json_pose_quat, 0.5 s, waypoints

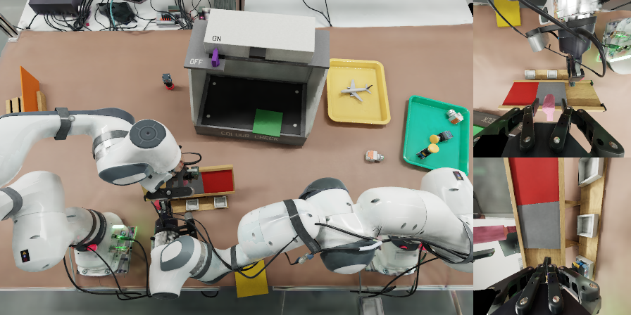R 109 279 106, 86 20 -47, -47 -2 -88, 0. L 143 208 206, -1 -1 -100, -8 100 0, 52. Camera -88 16 1042, 35 1 -94, 0 -100 -1
{"right": {"position": [0.109, 0.279, 0.106], "rotation": [0.418, -0.646, 0.562, -0.302], "gripper": 0.000}, "left": {"position": [0.143, 0.208, 0.206], "rotation": [0.008, 0.041, -0.999, 0.003], "gripper": 0.052}}

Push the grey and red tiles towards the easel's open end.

{"right": {"rotation": [0.418, -0.647, 0.562, -0.302]}, "left": {"position": [0.147, 0.207, 0.209], "rotation": [0.001, 0.042, -0.999, 0.001]}}
